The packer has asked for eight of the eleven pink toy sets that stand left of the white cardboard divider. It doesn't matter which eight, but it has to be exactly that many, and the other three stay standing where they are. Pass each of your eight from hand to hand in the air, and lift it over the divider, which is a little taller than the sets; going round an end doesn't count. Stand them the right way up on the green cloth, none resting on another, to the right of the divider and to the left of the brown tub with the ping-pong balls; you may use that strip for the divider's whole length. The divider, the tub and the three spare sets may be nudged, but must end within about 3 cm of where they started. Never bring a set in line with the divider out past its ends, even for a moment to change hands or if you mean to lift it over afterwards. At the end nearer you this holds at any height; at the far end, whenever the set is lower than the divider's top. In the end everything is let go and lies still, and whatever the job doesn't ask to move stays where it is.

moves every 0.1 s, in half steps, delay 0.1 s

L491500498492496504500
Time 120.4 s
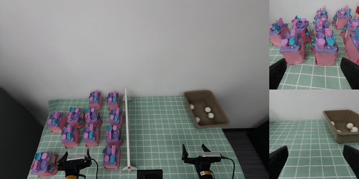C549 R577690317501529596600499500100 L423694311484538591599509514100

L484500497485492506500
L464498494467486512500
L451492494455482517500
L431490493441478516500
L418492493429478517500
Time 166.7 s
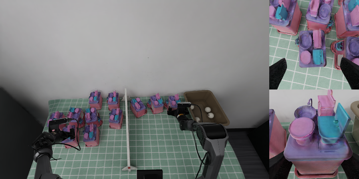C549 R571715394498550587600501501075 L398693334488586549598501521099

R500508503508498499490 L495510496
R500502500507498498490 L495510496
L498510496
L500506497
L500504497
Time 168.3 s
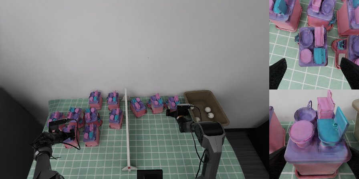C549 R571717395498546589600501502099 L397698333490589545597499524099

L498566506482500500500
L497570510486500501500
L496562512493500502500
L494552513
L497536513
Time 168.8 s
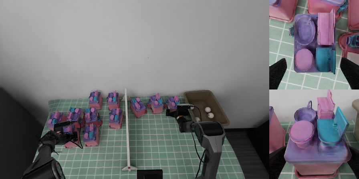C549 R571717395498546589600501502099 L397712333490593535597501525099

L500524513
L502512510
L502504507
L503500505
L503500505
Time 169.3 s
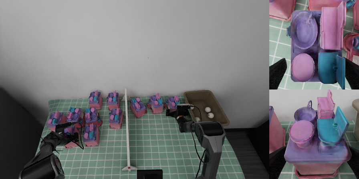C549 R571717395498546589600501502099 L396715334490593535597501525099

L503500505
L503500505
L502498504
hold
hold
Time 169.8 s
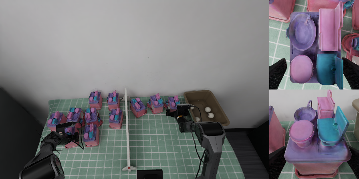C549 R571717395498546589600501502099 L397715335490593536597501524099

hold
R502490488 L500500500502502501461
R501478477 L500500500502502501461
R501458454 L500500500500500500475
R501444439 L500500500500498500485
R489440437497496495500 L500484500500498500485
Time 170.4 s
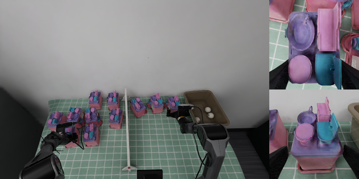C549 R571710389497546589600501503099 L397715335490593536597501523076

R476440441493492489500 L500468500500500500485
R449438446491480482500 L505432494502506504490
R426438448488470477500 L508396491504512508490
R401434450486456470500 L524364496512526517490
R384430452485448465500 L540350499517540524490
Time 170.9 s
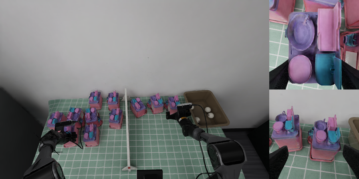C549 R561695378489551585597489519099 L399703334489592537598504518076

R372422455488440464500 L568356514520556526490
R367418454491434467500 L588366528523568526490
R365418450493428471500 L612394540519580524490
R365418447496424471500 L628414545515588523490
R363416440500418474500 L643434549514594521490
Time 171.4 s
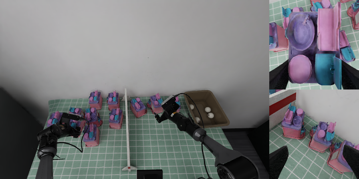C549 R537680370467560573576471558099 L414682339496586551596518478076

R364416436503418477500 L649444549512596520490
R367414433509414479500 L651454546514596521490
R368414431514412483500 L652462544514594521490
R382428435514418486500 L654464543518592520490
R396442441514426489500 L655464541520588519490
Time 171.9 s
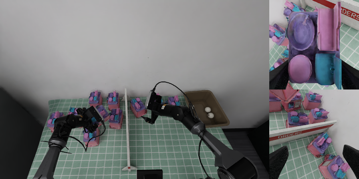C549 R509659356438563547520455587099 L447673349522583552550536421076

R421460454511444493500 L640466537523578516490
R441474468507460498500 L624468531524568515490
R464488481502478501500 L591472525521548509490
R478498490499488502500 L566472520518534507490
R485502496496494502500 L536476516513516500490
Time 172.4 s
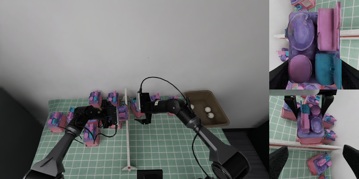C549 R499653351430563534496449586099 L469672354536581546509547412076

R487504497 L518478512510506498490
R487504497 L508480509507502498490
R488502498 L506480508507500498490
R490502500 L505480509505500497490
R493502499 L504480508505500497490
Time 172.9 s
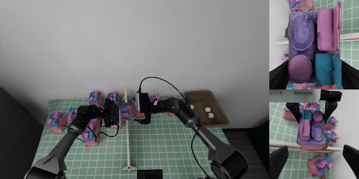C549 R498653350429563532494450587099 L472671355538580547503549413076

L502484507
L502490504
L500494503
L499496502
hold
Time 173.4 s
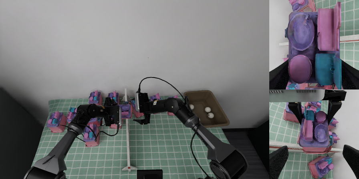C549 R497653350429563531494451587099 L473669356539579548504551414076

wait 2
R492506504
R485514506500502503500
R470530514
R459542526502502507500
R456550529499504507500
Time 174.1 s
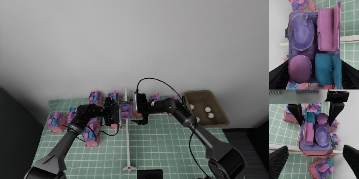C549 R493656351428562531494450587099 L473669356539579548504551414076

R460550527499504507500
R470536522499504504500
R479526516
R488514511
R497504507
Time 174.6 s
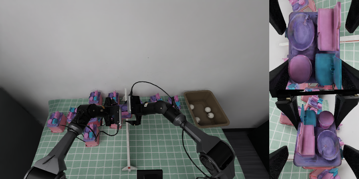C549 R487664354426561530496452588099 L473669356539579548504551414076

R499498507
R502498507
R502498507
R502498507
R502498504
hold
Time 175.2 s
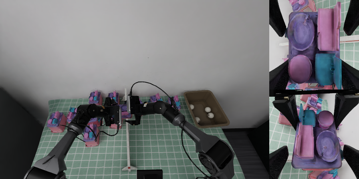C549 R486664355426560531497451587099 L473669356539579548504551414076

hold
hold
R501502498500500500461
R501502498500500500461
R500500500502500501475
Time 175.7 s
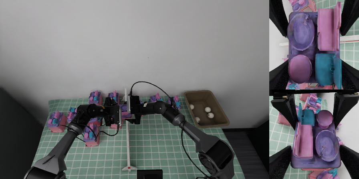C549 R486665355426560531497451587077 L473669356539578548504551414076

R500498500502500501484
R502498501500500500484
R502498501500500500484
hold
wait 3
L500500500500498500525
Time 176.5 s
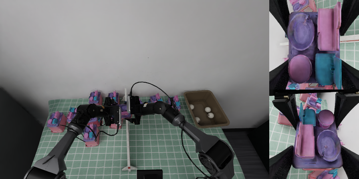C549 R486665355426560531497451587077 L473669356539578548504551414076

L500500500500498500525
L500500500500500500517
hold
hold
hold
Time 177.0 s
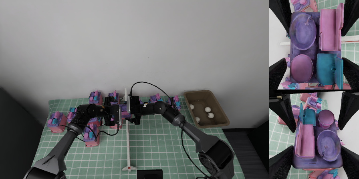C549 R486665355426560531497451587077 L473668356539578549505551414099

hold
R517498501 L498490490
R533500501 L494478482
R571502504496514502490 L489452466
R600498507492530504490 L485436452
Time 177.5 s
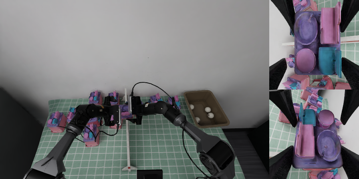C549 R490666355427561531497452587077 L473666355540577550504552415099

R610502510482556509490 L473444454493494502500
R611508516477578515490 L461460463489488501500
R593534516475584518490 L436494484481474498500
R575556515475580518490 L415520503475460495500
R548578508472572521490 L393548521471444492500
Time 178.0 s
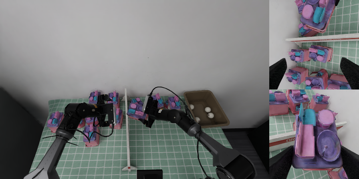C549 R512672356443564551542469585077 L464656350536579550515548413099

R526590500471564526490 L378566532469434488500
R509600495474556528490 L369586538466428485500
R499606494476550529490 L365596542465426482500
R492606494481538526490 L364596544472426480500
R488602496488526521490 L364594544476426478500
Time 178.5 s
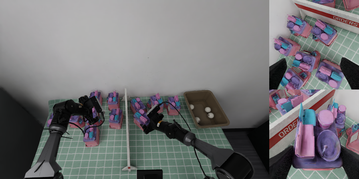C549 R515694353455569557575496566077 L438668357520585549559529425099

R490584502497516513490 L366594541481426476500
R492568506501510508490 L368592539485426475500
R492546506505502504490 L367592536487426474500
R493532505506500502490 L367590534490426474500
R493516505506500502490 L382582528493434477500
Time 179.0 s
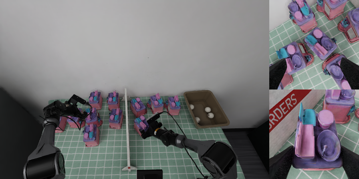C549 R515709352457569558581502558077 L411684366508587548592512463099

R495506503506498502490 L396572523496442479500
R495500503506498502490 L422556517499458486500
R496498502 L443540513499470489500
R497498503 L468524508499482494500
L485514503498490496500
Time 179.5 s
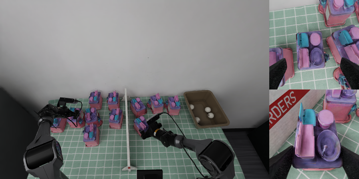C549 R515710353457568559581501558077 L396694369502587549599503490099

L493512502500494497500
L494512501
L494512501
L495512496
L497512497
